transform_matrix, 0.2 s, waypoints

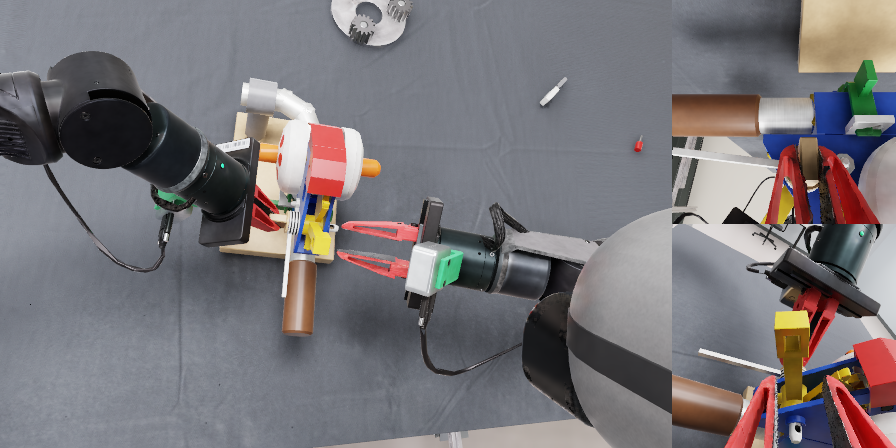R 299 45 211, 29 93 -24, 85 -13 51, 22. L 340 124 169, -9 -62 -78, 99 -15 0, 9. Camera 153 198 700, 31 -25 -92, -10 -97 24
right matrix: -0.440 0.850 0.289 0.299 0.351 -0.133 0.927 0.045 0.827 0.509 -0.240 0.211; gripper: 0.022
left matrix: 0.119 0.988 -0.094 0.340 0.767 -0.152 -0.624 0.124 -0.631 0.002 -0.776 0.169; gripper: 0.009

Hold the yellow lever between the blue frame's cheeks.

right matrix: -0.444 0.848 0.291 0.298 0.345 -0.138 0.928 0.045 0.827 0.512 -0.231 0.230; gripper: 0.023
left matrix: 0.127 0.987 -0.098 0.339 0.761 -0.160 -0.628 0.120 -0.636 0.005 -0.772 0.168; gripper: 0.000
